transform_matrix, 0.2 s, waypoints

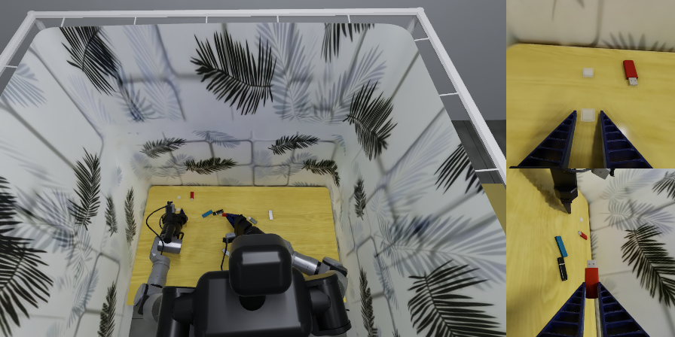R 428 90 119, 65 69 -30, 49 -8 87, 18. L 527 360 10, 86 0 -52, 0 -100 1, 33. Camera -82 0 1422, 51 -4 -86, -7 -100 0
right matrix: -0.578 0.488 0.654 0.428 0.716 -0.082 0.693 0.090 0.392 0.869 -0.302 0.119; gripper: 0.018
left matrix: 0.517 0.000 0.856 0.527 0.004 -1.000 -0.002 0.360 0.856 0.005 -0.517 0.010; gripper: 0.033

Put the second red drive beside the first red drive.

right matrix: -0.576 0.490 0.654 0.428 0.716 -0.083 0.693 0.091 0.394 0.868 -0.303 0.119; gripper: 0.000
left matrix: 0.466 -0.093 0.880 0.522 -0.089 -0.994 -0.058 0.351 0.880 -0.051 -0.472 0.042; gripper: 0.035
